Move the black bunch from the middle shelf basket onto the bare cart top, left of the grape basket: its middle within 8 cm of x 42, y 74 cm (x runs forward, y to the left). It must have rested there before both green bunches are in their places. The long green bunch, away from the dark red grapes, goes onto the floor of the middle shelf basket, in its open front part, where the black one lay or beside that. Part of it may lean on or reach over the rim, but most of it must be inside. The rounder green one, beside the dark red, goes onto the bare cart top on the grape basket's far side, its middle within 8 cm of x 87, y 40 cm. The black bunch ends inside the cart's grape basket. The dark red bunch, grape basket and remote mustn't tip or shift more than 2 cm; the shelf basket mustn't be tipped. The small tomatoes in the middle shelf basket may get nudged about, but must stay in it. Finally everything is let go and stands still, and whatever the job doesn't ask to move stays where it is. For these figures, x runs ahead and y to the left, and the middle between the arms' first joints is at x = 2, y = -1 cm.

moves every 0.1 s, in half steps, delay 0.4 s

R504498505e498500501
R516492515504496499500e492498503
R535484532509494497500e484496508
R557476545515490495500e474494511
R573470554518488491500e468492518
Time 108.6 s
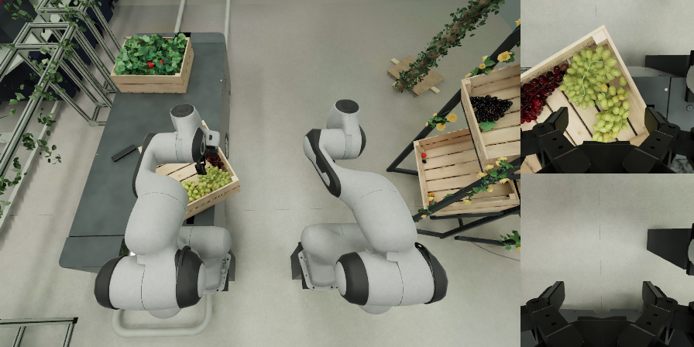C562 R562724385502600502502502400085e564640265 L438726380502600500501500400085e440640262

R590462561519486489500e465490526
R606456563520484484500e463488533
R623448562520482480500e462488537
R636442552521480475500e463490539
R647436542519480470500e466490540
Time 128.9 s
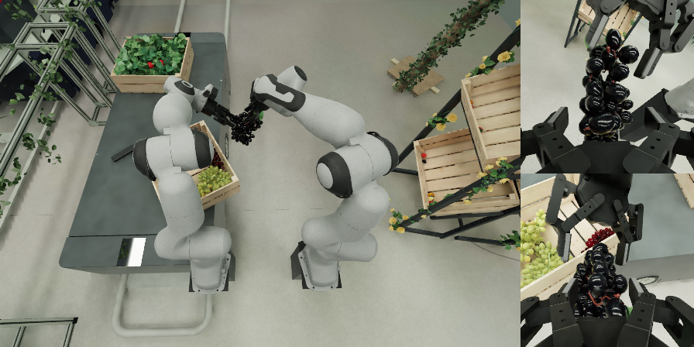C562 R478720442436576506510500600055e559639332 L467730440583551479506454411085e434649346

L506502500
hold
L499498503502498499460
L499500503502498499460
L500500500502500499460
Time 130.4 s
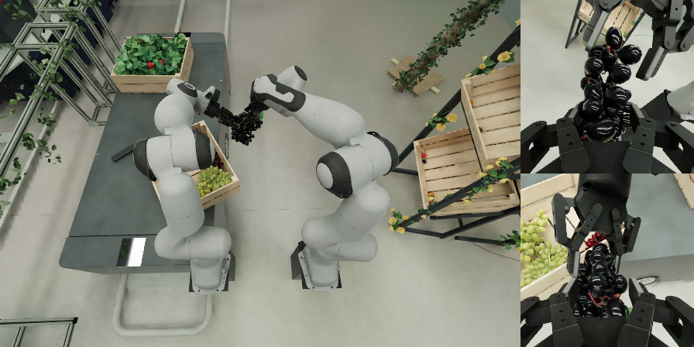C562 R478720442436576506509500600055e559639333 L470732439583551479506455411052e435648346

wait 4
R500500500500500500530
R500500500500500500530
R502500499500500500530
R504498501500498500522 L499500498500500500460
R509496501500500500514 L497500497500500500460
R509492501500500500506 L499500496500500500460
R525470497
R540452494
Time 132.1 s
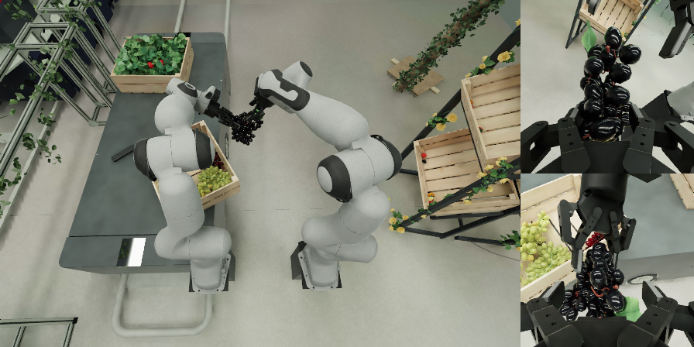C562 R483713442436576507511500599085e559637328 L469732439583552480507455411051e435648345

R478514493498520494500 L437500478505500519490
R492506496497516497500 L434498477505500519490
R489506498497514497500 L432498478507500519490
R483510494499514496500 L435500479507502519490
R485508493498516494500 L435500479505500519490
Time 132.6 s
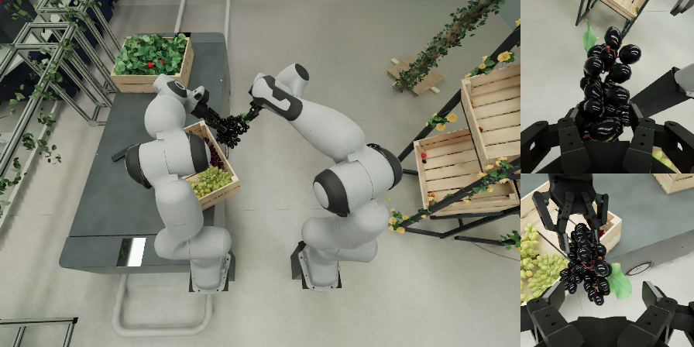C562 R480711439441579517533504594085e555635319 L452731434573566482514460409051e433644338

R485508493496516495500 L435498479505500519490
R485508495497516497500 L435498479505500519490
R486508497499516496500 L432498478505500519490
R486510497499516496500 L433498480505500519490
R483508495499516496500 L433498480505500519490
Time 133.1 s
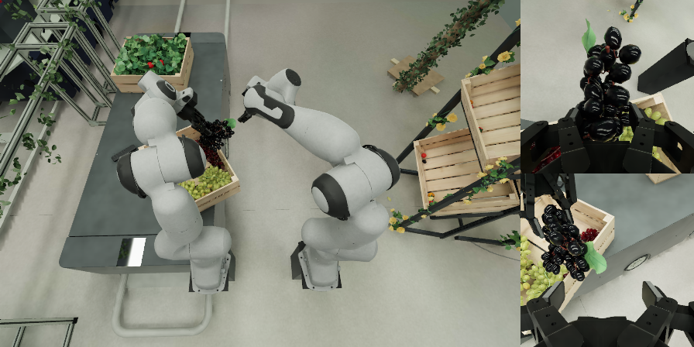C562 R476712437446581523546506588085e554634318 L435730429561578486520468407051e432640331

R483508495497516497500 L435498479504500518490
R485510495496516495500 L434500477504500518490
R484510497497516497500 L432500478504500518490
R484508497499516496500 L433498480506500517490
R484510497499516496500 L435498479505502515490
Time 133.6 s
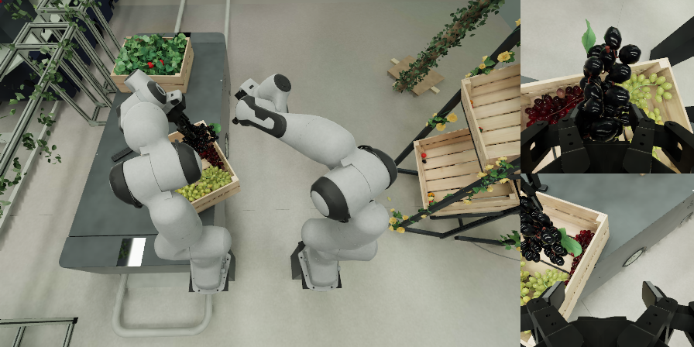C562 R471714436451583528559507580085e553634317 L417729424546588490525476406050e431637324

R485510495498516494500 L435500479504502516490
R486510497497516497500 L433500480503500514490
R484510497497516497500 L434498482505500513490
R484508497499516496500 L432500478504500511490
R482508498499516496500 L435500479502500512490
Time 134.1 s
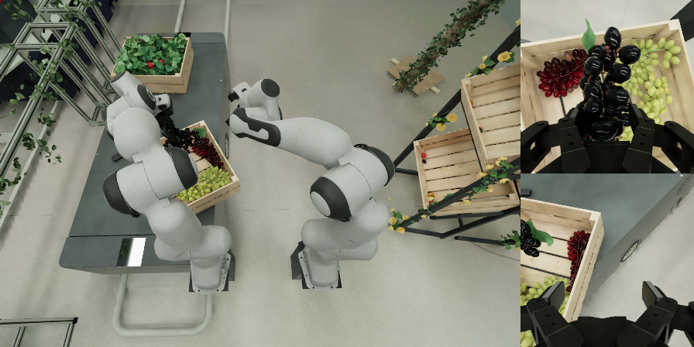C562 R467716434458585533571508570085e552635318 L400729418533594494527484405050e430636318

R484506497497516497500 L436500481502500510490
R485508499497516497500 L434500482503500508490
R487508498496516495500 L431500480503500508490
R484508497498516494500 L429502481501500508490
R484508497499516496500 L434502484500502506490
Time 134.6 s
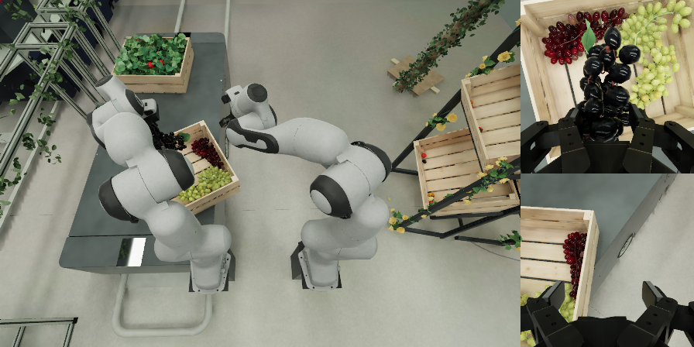C562 R462719432465586536581508559085e552635320 L382729413523597496529490405050e428635316

R485506499499516496500 L434500484499502504490
R486508497497516497500 L431500480501500504490
R485506499497516497500 L431500480502500506490
R485508499497516497500 L432502482502500506490
R485508499496516495500 L432502484500500506490
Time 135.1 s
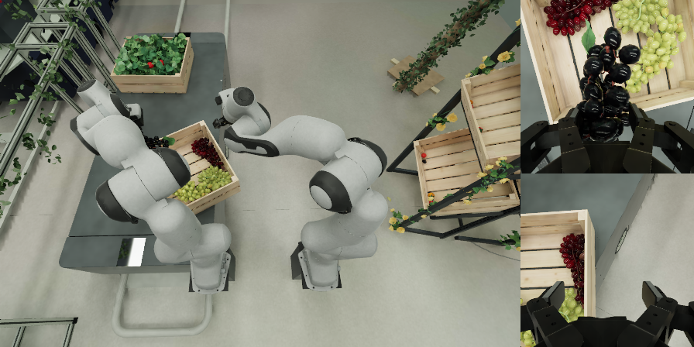C562 R458721431472588538588508546085e551637324 L365729407517598498529493405050e426636317

R484508497498516494500 L432500484
R484506497499516496500 L432500482500502506490
R486508497499516496500 L434500482
R487508498497516497500 L434502482502500506490
R485506499497516497500 L432502484
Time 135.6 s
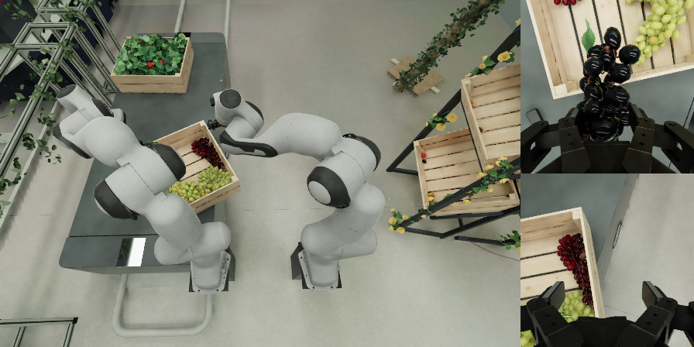C562 R453723429480590538594507532085e550638328 L348729402513599499530495405050e422637320

R484506497497516497500 L432508484502500506490
R486506497499516496500 L435512485
R486506497499516496500 L439526486501500504490
R484508497497518499500 L442534487501500504490
R484508497497518499500 L450548493
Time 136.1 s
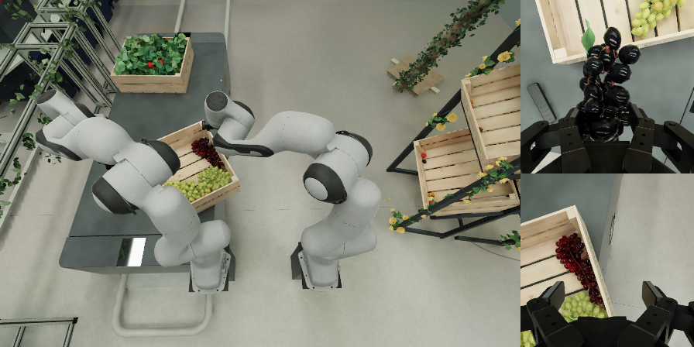C562 R448725427487592538598507518085e547640332 L330730396509600500530498405050e418640324

R485506499497516499500 L460554495
R486506497499516496500 L470562500
R486506497499516496500 L475566503
R483508495497516499500 L484566504
R483508495497516499500 L486566503
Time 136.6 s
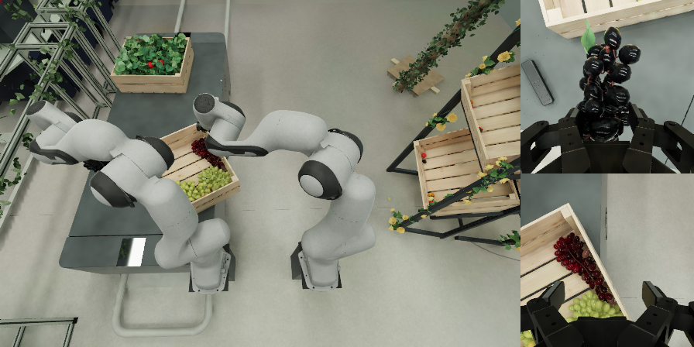C562 R444727425493593537600506503085e543643336 L316738392506600501530499405050e412644330

R486506497497516499500 L485566501
R485506495497516499500 L484566504
R492502501499510498500 L491540503
R496502501499508498500 L491532503
R494504500500510500500 L491528503
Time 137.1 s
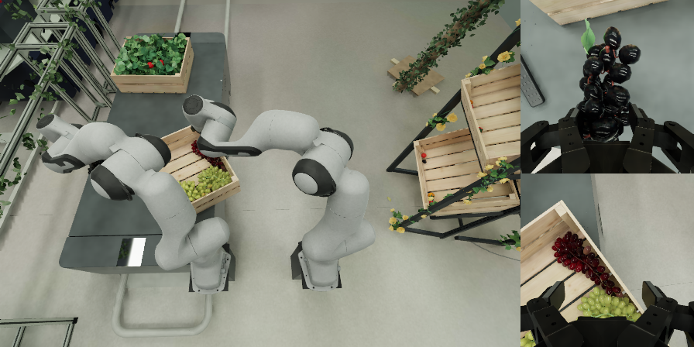C562 R439729422499594534599506488085e539646339 L312756392506600500530499405050e406650337

R493504498499510498500 L490540502
R496502499499506498500 L492534503
R494502502499508498500 L495520504
R493504498500510500500 L497514503
R490506497499510498500 L496518501
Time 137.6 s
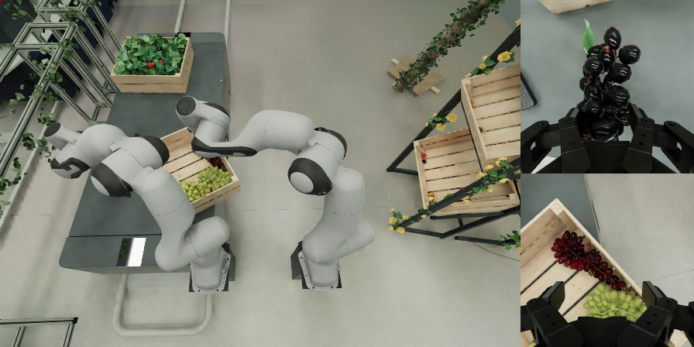C562 R436731420502594533597506478085e536648340 L310767392506600501530499405050e403655341

R496500501500506500500 L497514503
R499500503499506498500 L497510503
R496502501498508501500 L496510501
R492506496497510499500 L496516501
R493504498500508500500 L497518503
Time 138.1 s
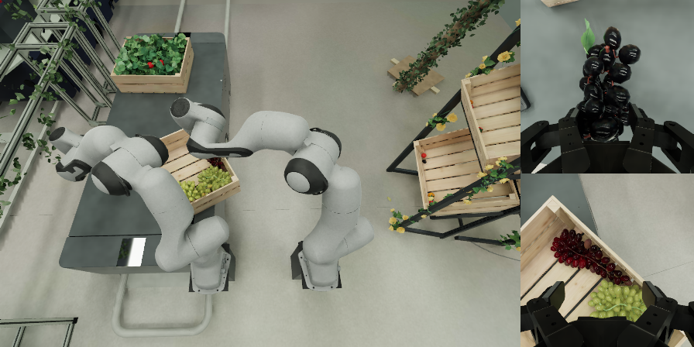C562 R433732419504595532596505471085e534650341 L309772392506600501530499405050e401657343

L499510503
R501498504 L499502503
R505498507
R504498505
R504498505
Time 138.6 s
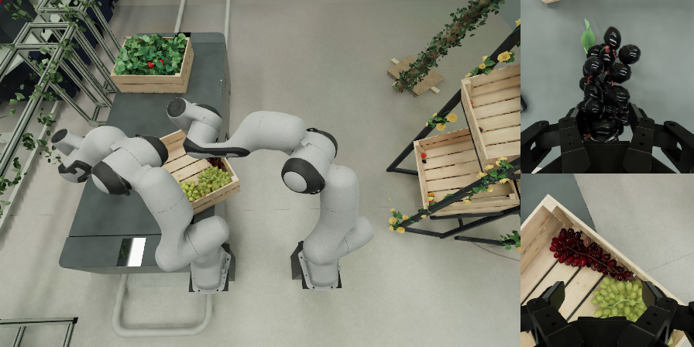C562 R432733417506595530594505465085e532651342 L309775392506600501530499405050e400659343

R504498505
R503498503
hold
hold
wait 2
L500500500501500502536
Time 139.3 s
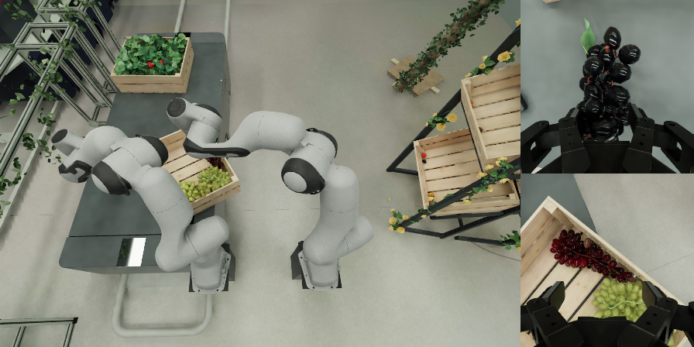C562 R432732418506595530593505465085e532651342 L309775392506600501530499405050e400659343

L500500500501500502536
L500500500500500500536
L500500500500500500527
L500502500500500500519
L499502498500500500510
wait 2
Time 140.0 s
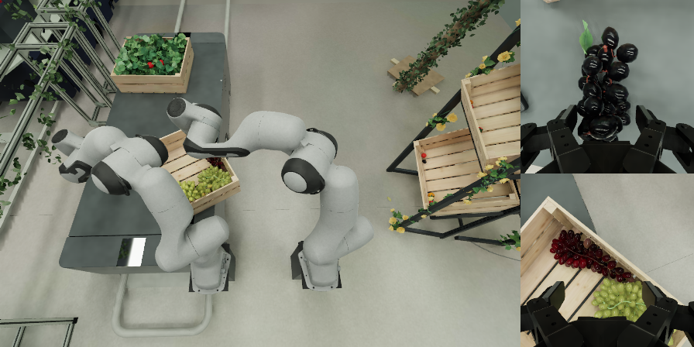C562 R432732418506595531593505465085e532651342 L309775392505600501530500405071e400658343

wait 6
L500480500
L500460500
R483508487497516503500 L502446499
R465516474494532507500 L503446497
R454518468493532505500 L505444496
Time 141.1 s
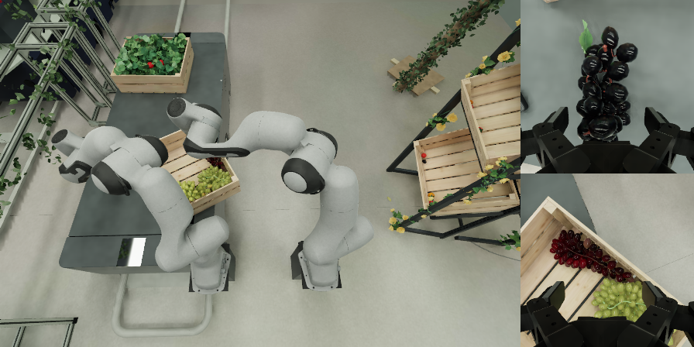C562 R432732418506595531593505465085e532651342 L309775392505600501530500405085e401658343

R461516474495528504500 L505434496
R475508484497524503500 L504436494
R470512481496526506500 L510444479
R461516474494532507500 L517450464
R470512481495520504500 L517464470
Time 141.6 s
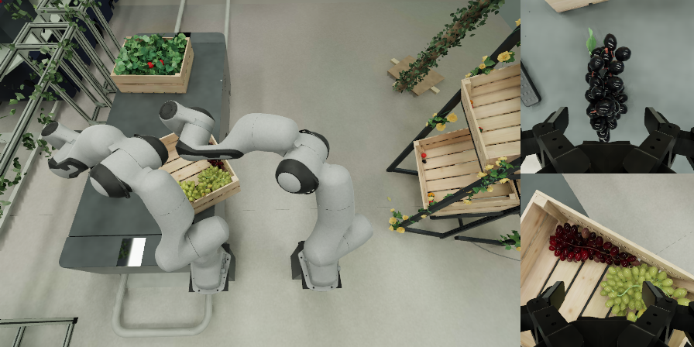C562 R426735413508596526585507447085e527655344 L308762392505600502530500405085e403654339

R472512481497522503500 L517468466
R466512478496532506500 L520474461
R455520465494536507500 L526466448
R452520467494536507500 L528460443
R457516471494536507500 L527468445
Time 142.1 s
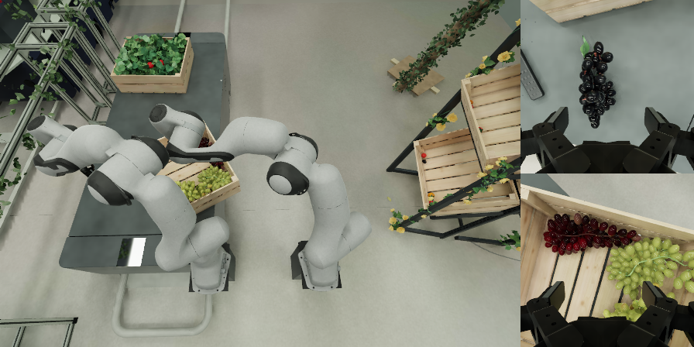C562 R419738408509597521570508429085e520660344 L311748387505600502530500405085e408646331

R458516473494536507500 L526472448
R455518470494536507500 L526468448
R454520468494536507500 L527466445
R457518469494536507500 L528466447
R457518469494536507500 L526468448
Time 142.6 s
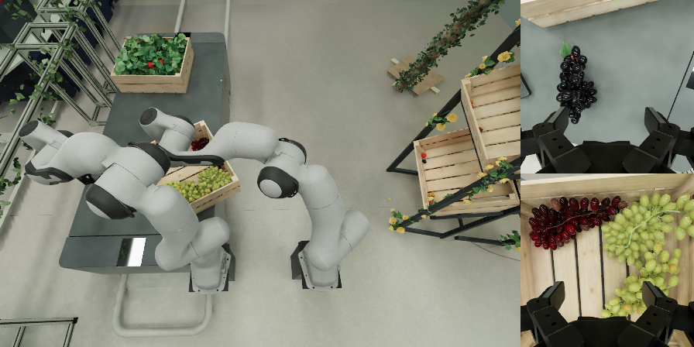C562 R409743400509599513543508410085e513667344 L316740375505600502530500405085e414640320

R457518469494536507500 L516482469
R457518469494534507500 L507496489
R457528469496534506500 L501506504
R457536469496536506500 L501504502
R461552474496530506500
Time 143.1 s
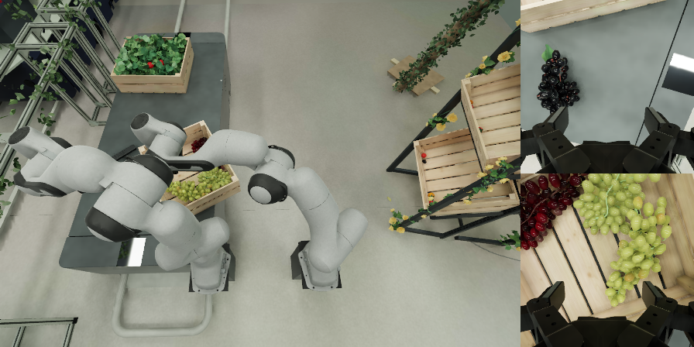C562 R398748391506600505510505401085e505675343 L322732362505600502530500405085e420635308

R470560481496522506500
R485560493497512503500
R492552496
R497540497
R497522497
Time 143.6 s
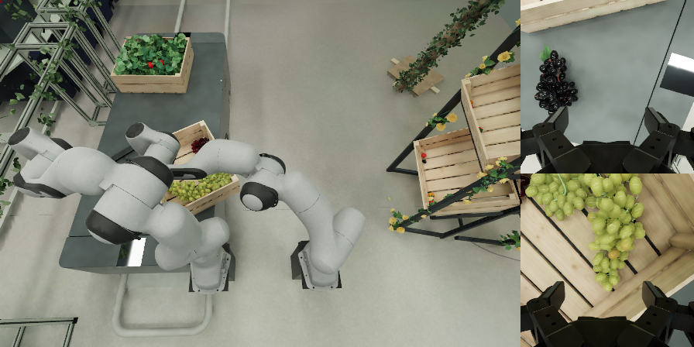C562 R388757383502600500481500402085e499684341 L322732361505600502530500405085e421635306

R497520499
R498520501
R497526499
R497522499
R497516499
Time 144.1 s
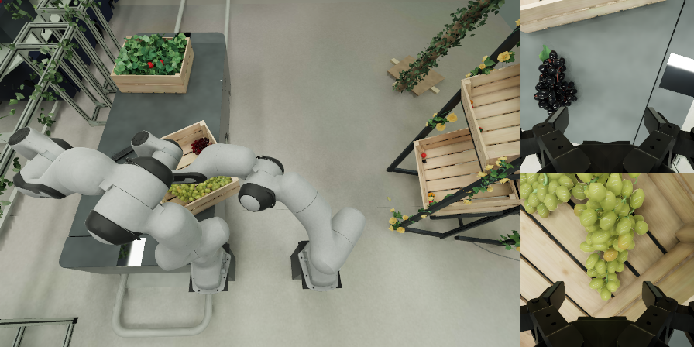C562 R387767383501600499477499403085e498688341 L322732361505600501530500405085e421635306

R498514501
R498518501
R497518499
R497510499
R497504499
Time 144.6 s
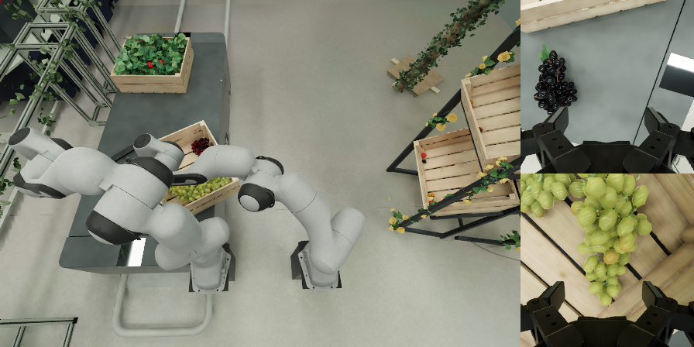C562 R387772383501600499477499403085e498689342 L322732361505600501530500405085e421635306

hold
hold
R499526498501502502500
R502552495
R504572494
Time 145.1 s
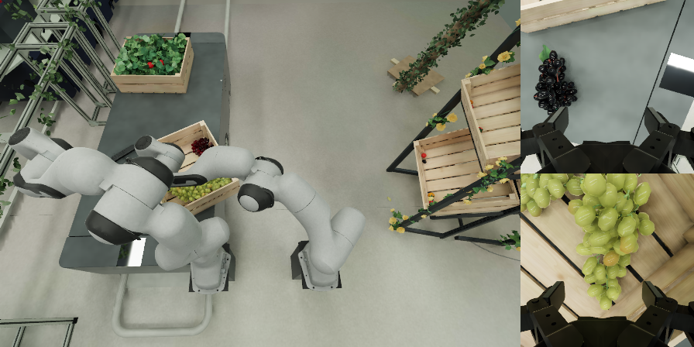C562 R387774383501600499477499403085e497690342 L322732361505600501530500405085e421635306

R503568497
R498556501
R497552499
R496544499
R496534501
R496514501
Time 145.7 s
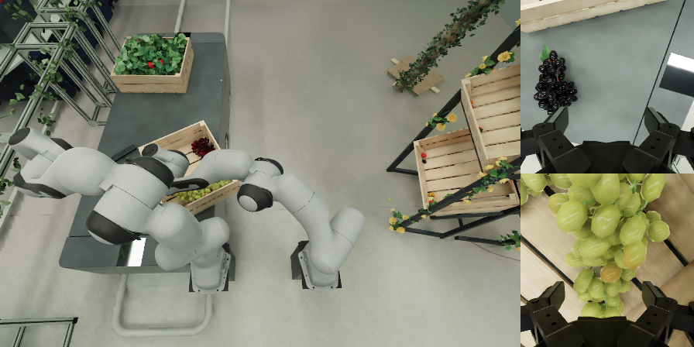C562 R388788382500600499477499403085e497693343 L322732361505600501530500405085e421635306

hold
R497500499502502499460
R500500500502502499460
R500500500500500500460
R500500500500500500460
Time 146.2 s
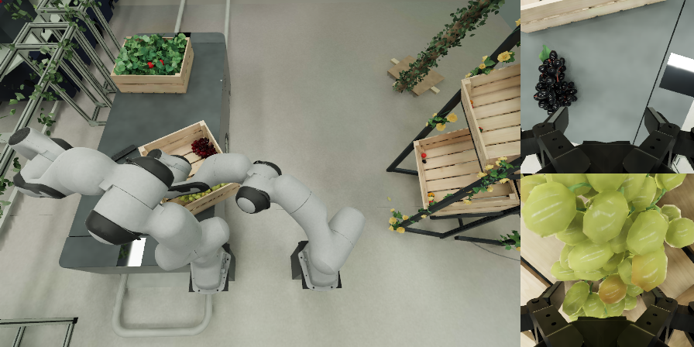C562 R387796382500600499477499403085e496698343 L322732361505600501530500405085e421635306

R503502501500500500460
R500502500500500500460
R500502500500500500460
R500502500500500500460
R500502500500500500460
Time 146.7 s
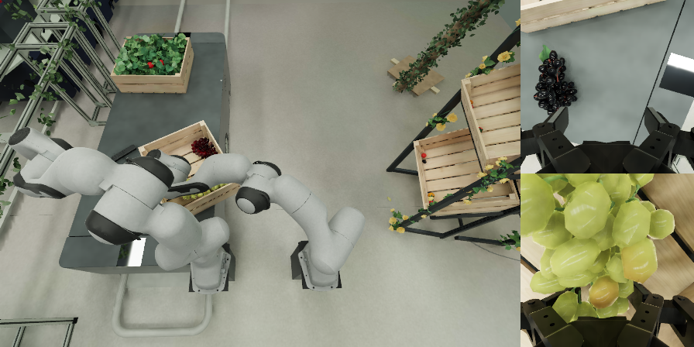C562 R387796382500600500476500403051e495698343 L322732361505600501530500405085e421635306

R500502500500500500460
R500500500500500500460
hold
hold
hold
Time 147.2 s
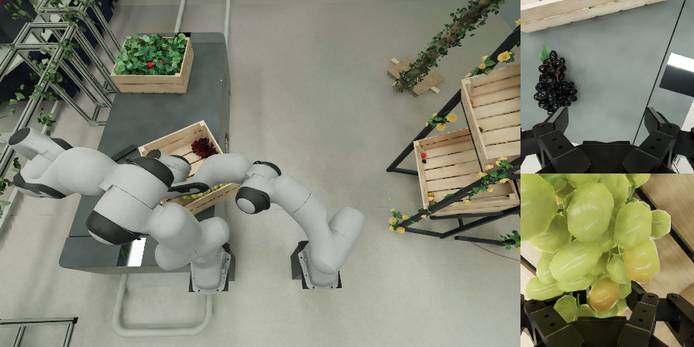C562 R387796382500600499476500403041e495698343 L322732361505600501530500405085e421635306

hold
R500482500
R500462500
R500440500
R503430497
R503422497
R503418497
R501402497
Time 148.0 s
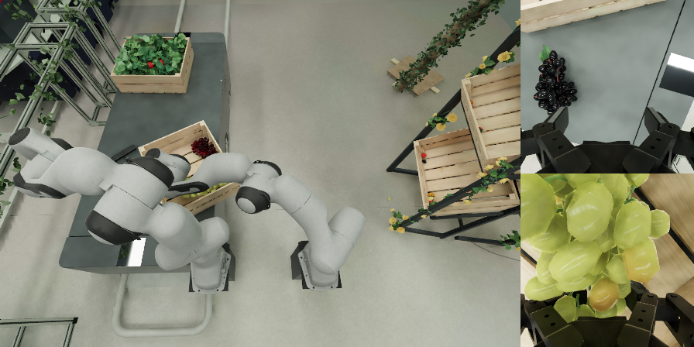C562 R387792382500600500476500403039e496696343 L322732361505600501530500405085e421635306

R502394495
R502392495
R501394496
R501440496
R501482497
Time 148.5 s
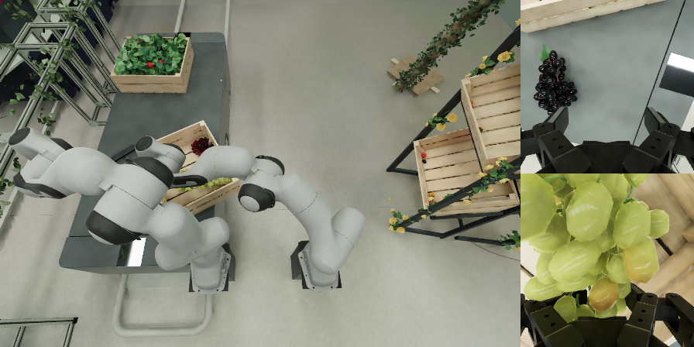C562 R387771382500600500476500403039e498687341 L322732361505600501530500405085e421635306

R499510498
hold
R499488498
R501490497
R501496497
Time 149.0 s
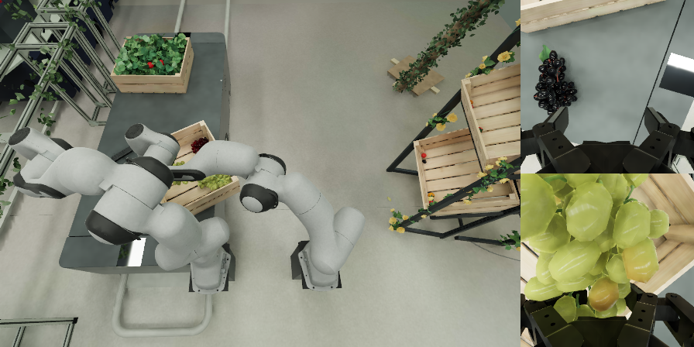C562 R387755382500600500476500403039e499682339 L322732361505600501530500405085e421635306

hold
hold
hold
R529496502497496499490
R559492504497492497490
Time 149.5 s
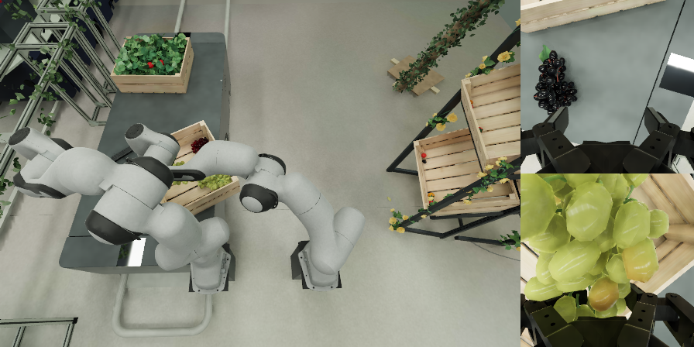C562 R387755382500600500476500403039e500680339 L322732361505600501530500405085e421635306

R579488505495490498490
R575488502495490498490
R570492498495490498490
R568494501497490497490
R572490504495490498490
R573490503495490498490
R571490502495490498490
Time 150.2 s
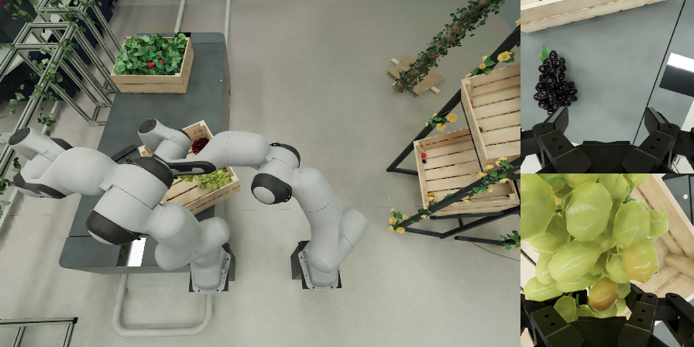C562 R402753383503600496483497401039e510668341 L322732361505600501530500405085e421635306

R571490502497490497490
R570490500497490497490
R569490502495490498490
R571490502495490498490
R571490502495488498490
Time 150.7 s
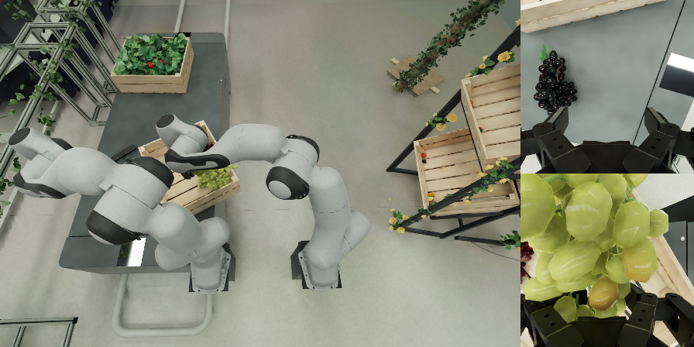C562 R420750384507600493492493401039e522656340 L322732361505600501530500405085e421635306

R571490502496490495490
R571490502496490495490
R571490502495490498490
R571490502495490498490
R571488502495490498490
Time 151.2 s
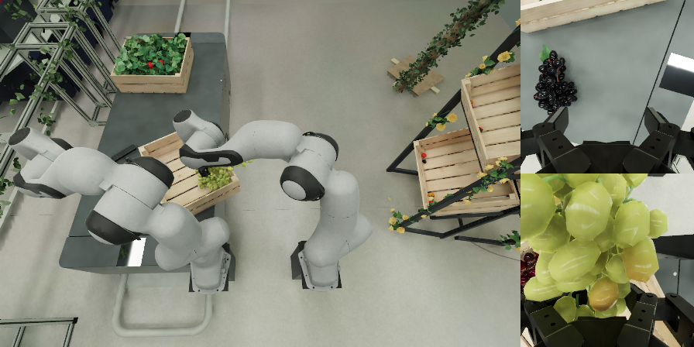C562 R439748385511599490502490401039e532648336 L322732361505600501530500405085e421635306

R569488502495490498490
R569490502495490498490
R572490504497490497490
R571490502496490495490
R571488502496490495490
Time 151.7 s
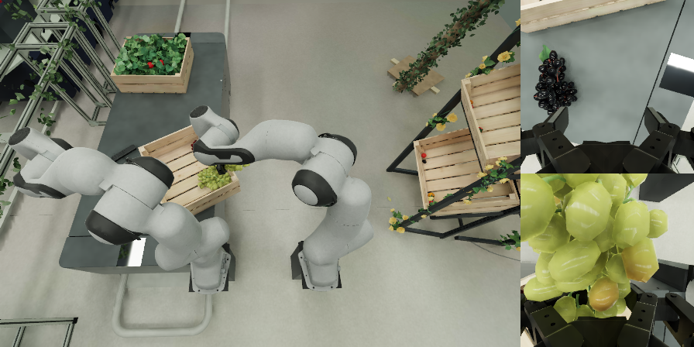C562 R457745387515598487511485402038e540641330 L322732361505600501530500405085e421635306

R571488502495490498490
R569490502495490498490
R572490504495490498490
R570490504497490497490
R572488504497490497490
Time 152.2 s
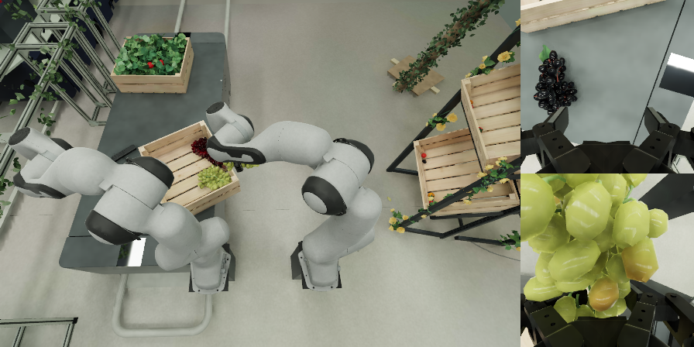C562 R475742388520597485519481404038e546637322 L322732361505600501530500405085e421635306

R571490502496490495490
R570488504496490495490
R570490506497490497490
R572488504497490497490
R573488503496488495490
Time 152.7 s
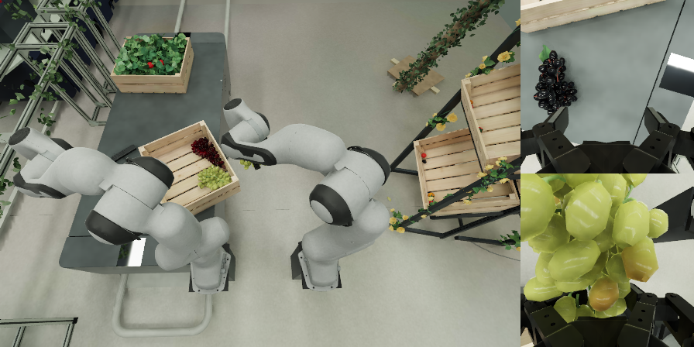C562 R493740389524596483527477407038e551634315 L322732361505600501530500405085e421635306

R572486504496488495490
R569488507495490498490
R571486508495490498490
R573486507496490495490
R570486506498490494490
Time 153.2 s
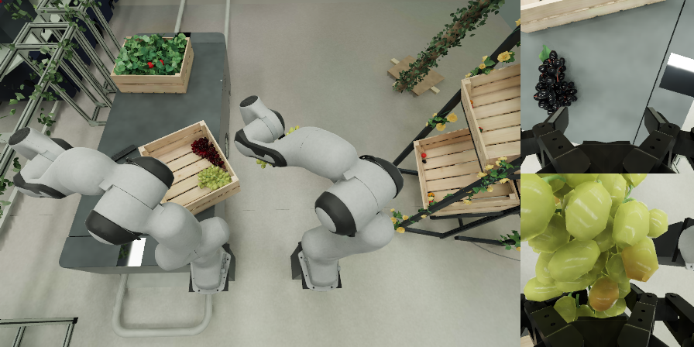C562 R512737390529594482535472411038e554633308 L322732361505600501530500405085e421635306

R570486504497490497490
R570486506497490497490
R571484508496490495490
R569484507496490495490
R569482507497490497490
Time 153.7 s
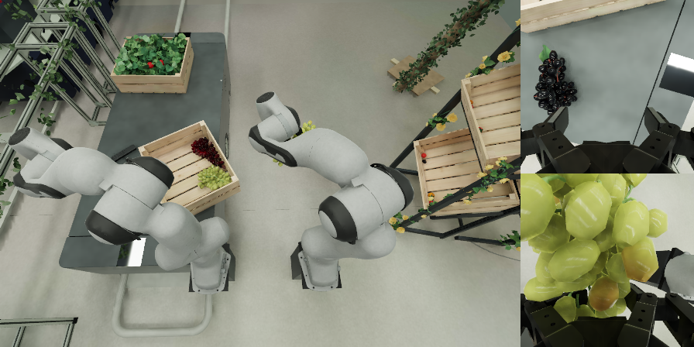C562 R530734392534592481542467415038e556632303 L322732361505600501530500405085e421635306

R571482508497490497490
R571482508496490495490
R569484507496490495490
R569484509497490497490
R571480508497490497490
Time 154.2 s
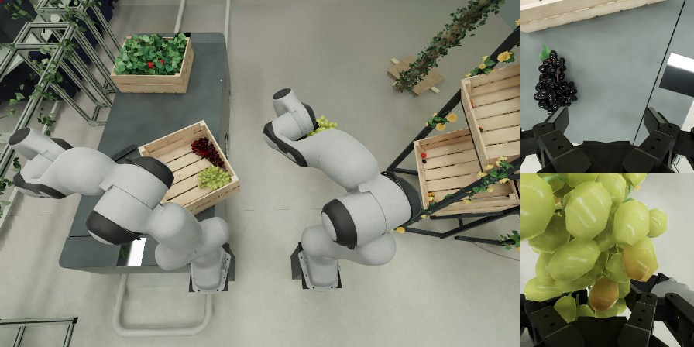C562 R548730394538590481548463421038e558632298 L322732361505600501530500405085e421635306

R570480511496488495490
R567482509496490495490
R567482509497490497490
R570478511497490497490
R568478511497490497490
